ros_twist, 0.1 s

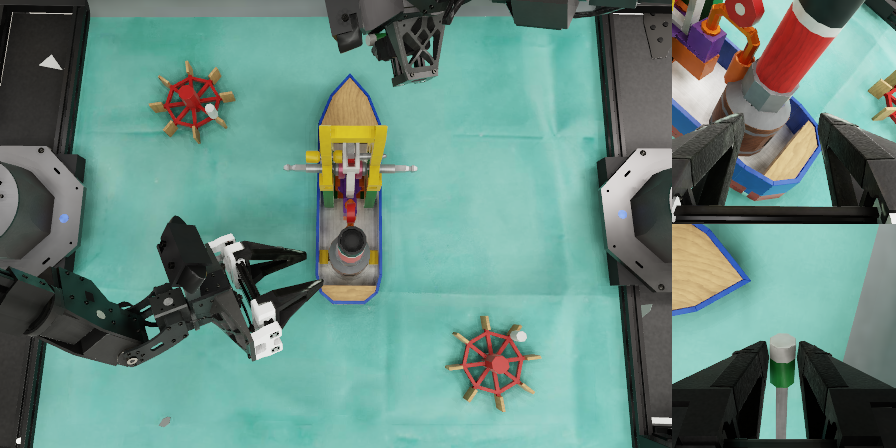R 225 -46 121, 22 35 -91, 93 20 30, 13. L -83 47 111, 38 -88 -30, -75 -48 46, 42. Camera -133 2 687, 19 1 -98, 1 -100 -1

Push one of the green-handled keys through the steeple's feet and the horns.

right_twist: {linear: {x: -0.012, y: -0.004, z: -0.001}, angular: {x: 0.52, y: 0.05, z: -0.52}}
right_gripper: {position: 0.000}
left_twist: {linear: {x: 0.010, y: 0.037, z: -0.019}, angular: {x: 0.07, y: 0.74, z: -0.08}}
left_gripper: {position: 0.042}
